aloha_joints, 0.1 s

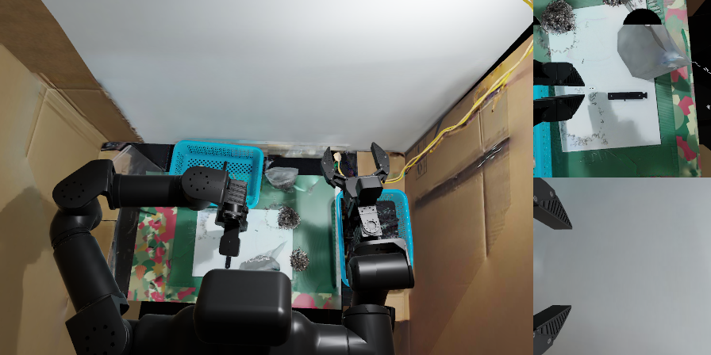R joints 6 -8 -12 -160 -17 72 4, 482 -242 278, 96 13 -24, 13 -99 1, 108. L joints -87 36 -103 -117 -13 -12 -81, 291 57 66, -2 1 -100, 12 99 1, 13. Camera 80 -49 1229, 30 2 -95, 3 -100 -1
[-1.518, 0.622, -1.796, -2.047, -0.225, -0.203, -1.416, 0.12, 0.112, -0.132, -0.218, -2.789, -0.303, 1.250, 0.064, 1.00]

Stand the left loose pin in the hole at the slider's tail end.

[-1.499, 0.626, -1.819, -2.084, -0.256, -0.208, -1.404, 0.12, 0.112, -0.132, -0.218, -2.789, -0.303, 1.250, 0.064, 1.00]
